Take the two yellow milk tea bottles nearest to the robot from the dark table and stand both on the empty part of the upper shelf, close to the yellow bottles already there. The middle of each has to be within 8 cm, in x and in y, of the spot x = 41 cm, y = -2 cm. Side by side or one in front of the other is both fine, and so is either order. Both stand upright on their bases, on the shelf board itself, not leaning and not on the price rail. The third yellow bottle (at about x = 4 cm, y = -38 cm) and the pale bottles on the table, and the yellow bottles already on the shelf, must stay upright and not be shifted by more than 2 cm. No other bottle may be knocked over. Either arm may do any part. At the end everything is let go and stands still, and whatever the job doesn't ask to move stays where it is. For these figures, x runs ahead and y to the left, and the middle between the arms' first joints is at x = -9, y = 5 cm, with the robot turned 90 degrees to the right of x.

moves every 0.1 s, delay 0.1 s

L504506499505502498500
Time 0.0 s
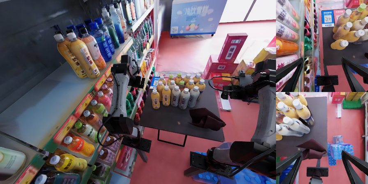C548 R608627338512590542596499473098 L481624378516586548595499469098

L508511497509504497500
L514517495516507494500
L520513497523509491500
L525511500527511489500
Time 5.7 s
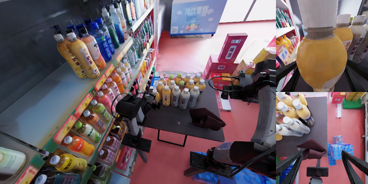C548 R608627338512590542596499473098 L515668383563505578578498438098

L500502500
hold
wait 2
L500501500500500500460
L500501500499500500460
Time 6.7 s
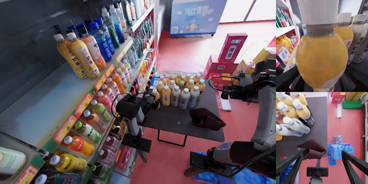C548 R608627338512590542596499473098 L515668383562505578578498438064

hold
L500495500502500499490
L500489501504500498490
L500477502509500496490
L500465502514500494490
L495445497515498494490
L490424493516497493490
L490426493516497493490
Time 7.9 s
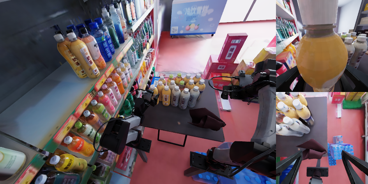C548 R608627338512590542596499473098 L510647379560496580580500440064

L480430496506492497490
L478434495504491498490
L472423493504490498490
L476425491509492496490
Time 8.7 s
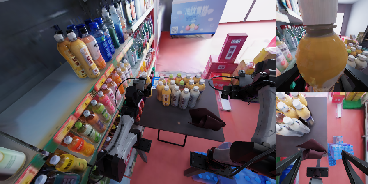C548 R608627338512590542596499473098 L498618378545500589589500455064

L473410485514490495490
L478421486514492496490
L476410482517491495490
L474410482515490496490
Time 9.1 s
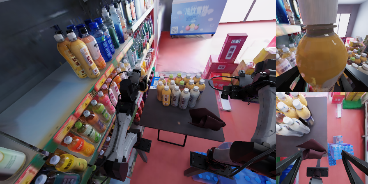C548 R608627338512590542596499473098 L491602377537499593593500463064

L478422483514491496490
L475414482516490496490
L474414480515489496490
L478426482514491497490
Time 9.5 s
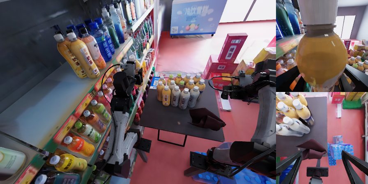C548 R608627338512590542596499473098 L485586375528497596596500472064

L476418479516490497490
L473416475515488497490
L478426477514490497490
L476419474516488497490
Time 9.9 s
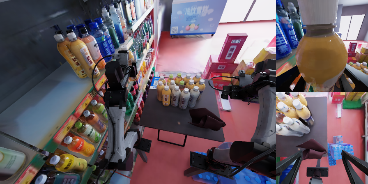C548 R608627338512590542596499473098 L478570374516495599599500484064

L472422472514486498490
L476433475513489498490
L471428472515485498490
L469431468513483499490
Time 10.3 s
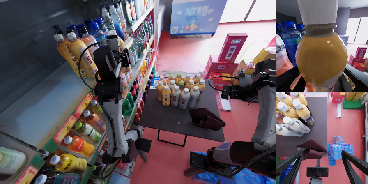C548 R608627338512590542596499473098 L469553370502492600600500498064

L476439470513487499490
L471441467514483500490
L468453465511480500490
L464457457511477500490
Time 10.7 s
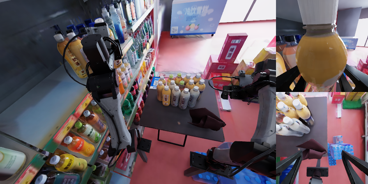C548 R608627338512590542596499473098 L461542366487490599599500513064

L462462455513474502490
L476477466510482501490
L481480469509484502490
L480474465512482504490
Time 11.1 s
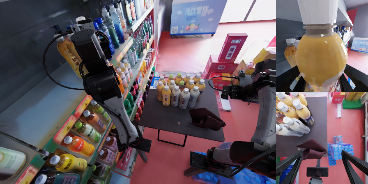C548 R608627338512590542596499473098 L448539358462490592592500538064

L473470460513477506490
L473469460513476507490
L473469461512475508490
L467470463510472509490
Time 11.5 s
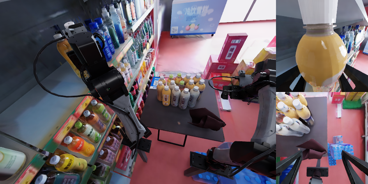C548 R608627338512590542596499473098 L439539350443490582582498557064

L462472465508471509490
L457473466507470510490
L474471477507481510490
L478468481507486512490
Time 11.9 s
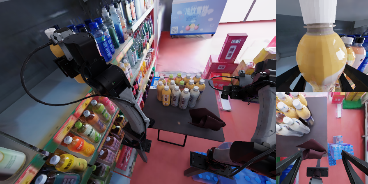C548 R608627338512590542596499473098 L422541340418494557557498582064

L478464482508487514490
L476461478508485515490
L474459489508489517490
L471458498508493517490
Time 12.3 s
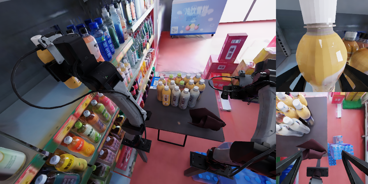C548 R608627338512590542596499473098 L413542338412498547547498588064

L468457502508495518490
L478457500508496518490
L482465501507497516490
L488470501507499515490
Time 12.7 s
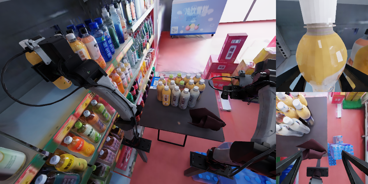C548 R608627338512590542596499473098 L395546342409503542542499591064

L493469500507499515490
L498473498506499513490
L505473496506499512490
L507475495505499511490
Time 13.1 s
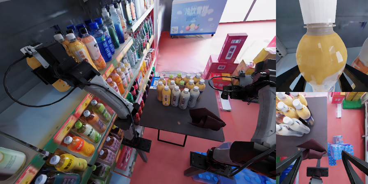C548 R608627338512590542596499473098 L390551344409507542542499591064

L507480495505500509490
L506484496504500507490
L506487496503500506490
L505490496502499504490
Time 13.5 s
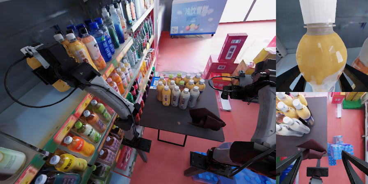C548 R608627338512590542596499473098 L390551344409506542542499591064

L504493496502499503490
L504497496501499502490
L504499497501500500490
L504501497
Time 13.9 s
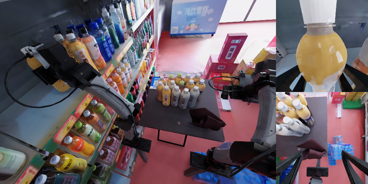C548 R608627338512590542596499473098 L390551344409505542542499591064

L503501497
L503501497
L503501497
L503501497
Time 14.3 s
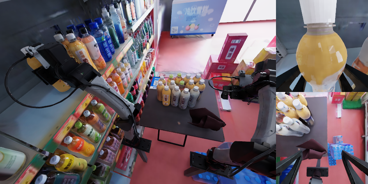C548 R608627338512590542596499473098 L390551344409505542542499591064

L503501497
L503501497
L503501497
L502501497
L502501497
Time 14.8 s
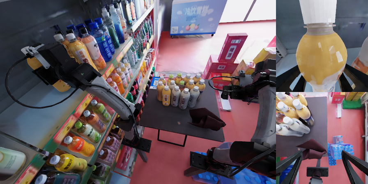C548 R608627338512590542596499473098 L391551344409504542542499591064

L502501498
L502501498
L501501498
L501501499
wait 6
L500501499499499499530
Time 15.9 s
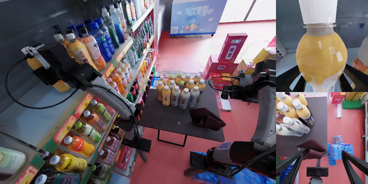C548 R608627338512590542596499473098 L391551344409504542542498591064

L500501499499499499529
L500501500499500499525
L499497503
L498495504
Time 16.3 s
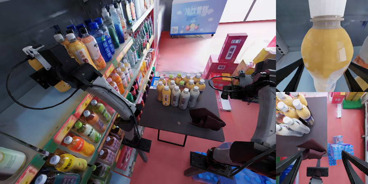C548 R608627338512590542596499473098 L392553342409507540540498592092

L497495504
L506496499
L515499494
L529499488
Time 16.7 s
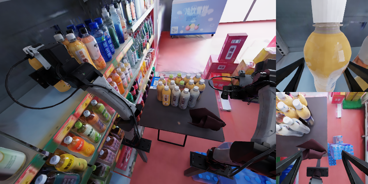C548 R608627338512590542596499473098 L392552342409506540540498592092

L541500483
L544500483
L543503485
L539508488498502498500
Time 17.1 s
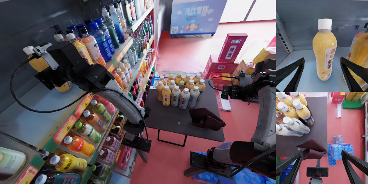C548 R608627338512590542596499473098 L405549336409502540540498592092

L539511489498503497500
L528511493498503496500
L529511496498505496500
L534509498498508497500
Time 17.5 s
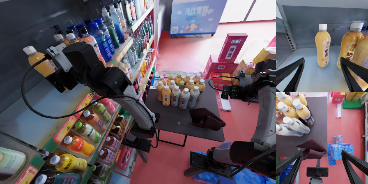C548 R608627338512590542596499473098 L418548331409501541541498591092

L543508498498510497500
L539505498499510498500
L537505507498515499500
L533510517497521497500
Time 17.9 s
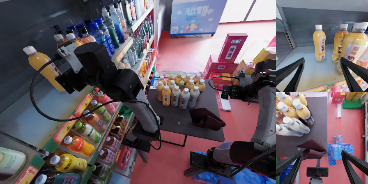C548 R608627338512590542596499473098 L430548329412500547547498588092

L530511526497526497500
L527508525497526498500
L525508522498524499500
L525507521498523499500
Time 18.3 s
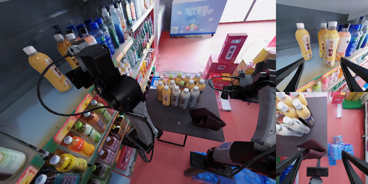C548 R608627338512590542596499473098 L441549337431502572572498569092

L524507517499521500500
L527505516499522500500
L530507519500525500478
L529506520501523501478
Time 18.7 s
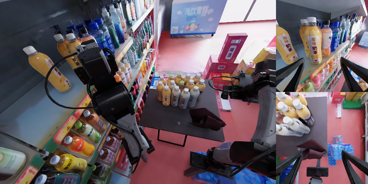C548 R608627338512590542596499473098 L450552343453505588588498547087

L527511525501522501488
L525510529503521501500
L524506528504519502500
L526505529505518502500
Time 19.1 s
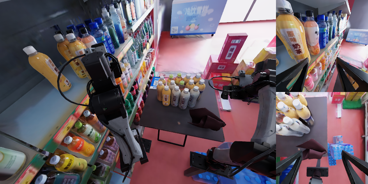C548 R608627338512590542596499473098 L457559351474509596596498527070

L524504530506516502500
L519508531506512501500
L508504524506506501500
L514506522506508501500
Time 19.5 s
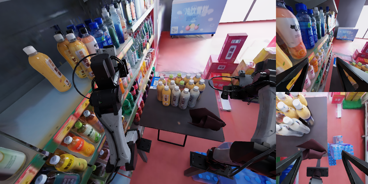C548 R608627338512590542596499473098 L465565361492510599600498509070

L521509520507511501500
L526517521506513501500
L519512517506509500500
L519512515506508500500
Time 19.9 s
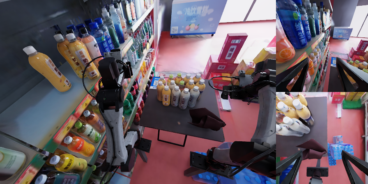C548 R608627338512590542596499473098 L470573368501510599600498499070

L521514514506509500500
L524522514505509500500
L518516512505507500500
L518516511505506500500
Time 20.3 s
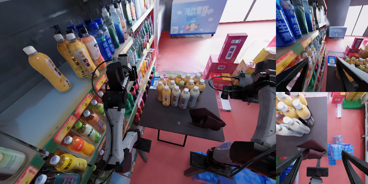C548 R608627338512590542596499473098 L477582373511510599599498489070

L518517509506506499500
L522525509505508499500
L517519508504506499500
L517518507505505499500
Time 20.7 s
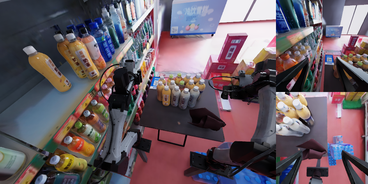C548 R608627338512590542596499473098 L482592376518511598598499482070

L519519506505506499500
L522528506504507499500
L516521505504505499500
L517520505505505499500
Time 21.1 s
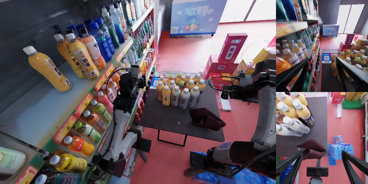C548 R608627338512590542596499473098 L489602378525512596597499475070

L518520503505505498500
L522527503505507498500
L517520503504505499500
L517520502504505498500
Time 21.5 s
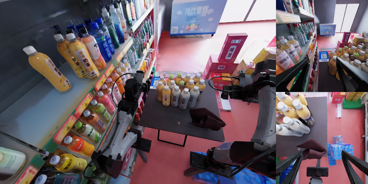C548 R608627338512590542596499473098 L495613379531512594595499469070

L519519501505505498500
L523529501504506498500
L518522501504505498500
L517520501505505498500
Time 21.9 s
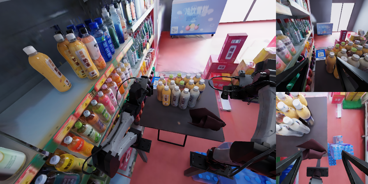C548 R608627338512590542596499473098 L501623379537513592593499463070

L519520501505505497500
L524530499504506498500
L519524500503505498500
L518523499504505498500
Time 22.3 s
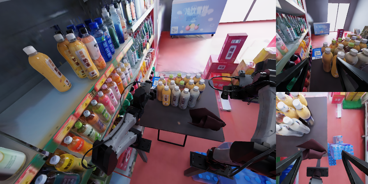C548 R608627338512590542596499473098 L507634379543513589590499457070

L518520498505505497500
L523528496505506497500
L518522497504505497500
L517520496505504496500
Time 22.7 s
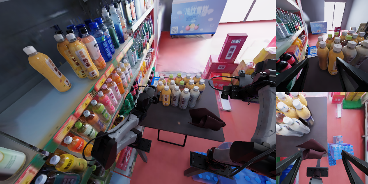C548 R608627338512590542596499473098 L513645378548514587587499451070

L518517495506505495500
L521521493506506495500
L517514494506505495500
L514510495506504495500
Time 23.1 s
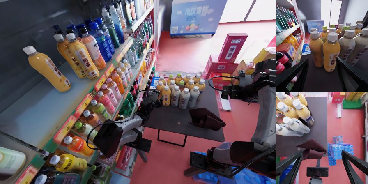C548 R608627338512590542596499473098 L519657377553516583584500446070

L512505494506503494500
L511501494507503494500
L509503494506502495500
L507501495505502495500
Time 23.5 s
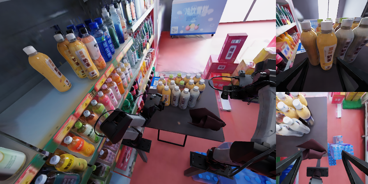C548 R608627338512590542596499473098 L523665375557515581582500443070

L506498496505502495500
L504497496505501496500
L504500495504501496500
L504502494503502497500
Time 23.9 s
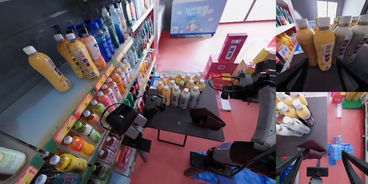C548 R608627338512590542596499473098 L525666375558512581581499442070

L503503495502502498500
L502500495502501498500
L502498495502501498500
L501499495
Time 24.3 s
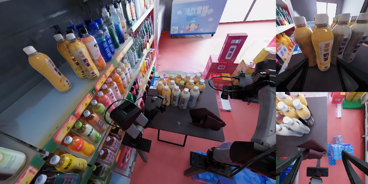C548 R608627338512590542596499473098 L526667374559510580581499441070

L499500496
L499501496
L499502496
L499502497
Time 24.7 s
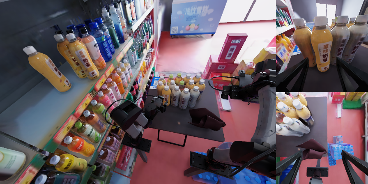C548 R608627338512590542596499473098 L526666374559509580581499441070

L500501498
hold
hold
hold
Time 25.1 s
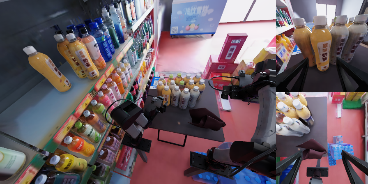C548 R608627338512590542596499473098 L526667373559509580580499441070

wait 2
L506506508501500499500
L512510516
L517510523503500498500
L518496526506500495500
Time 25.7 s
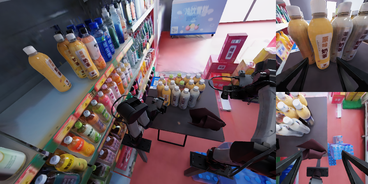C548 R608627338512590542596499473098 L528676376559516579580500441070

L514480521509500492500
L511482518507500494500
L510488516505501496500
L510494516503501497500
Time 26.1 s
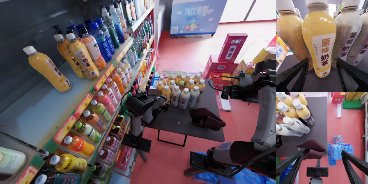C548 R608627338512590542596499473098 L532673380559509580581499441070

L509497515
L508497512
L508495512
L506497511
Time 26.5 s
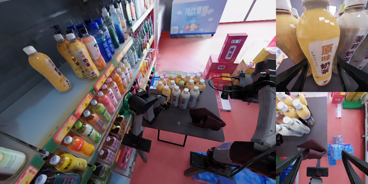C548 R608627338512590542596499473098 L535673384559507580581499441070

L505498511501501500495
L506500511501501500495
L505500510
L505500507
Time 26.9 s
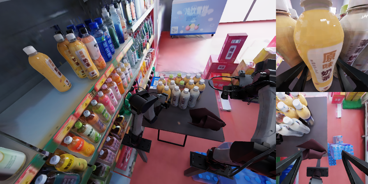C548 R608627338512590542596499473098 L536673386559506581581498441066

L503499505
L503498504
L503498504
L503498504
L502499504
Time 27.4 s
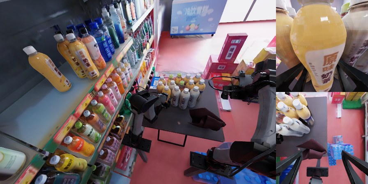C548 R608627338512590542596499473098 L537672387559505581581498441066

L502500502
hold
hold
hold
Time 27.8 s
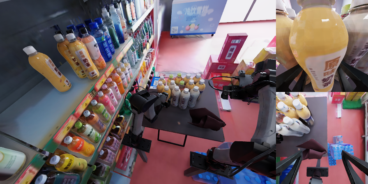C548 R608627338512590542596499473098 L537672387560505580580498440066

hold
L500501500500500501460
L500502500500500501460
L500502499500500501460
L500502499500500501460
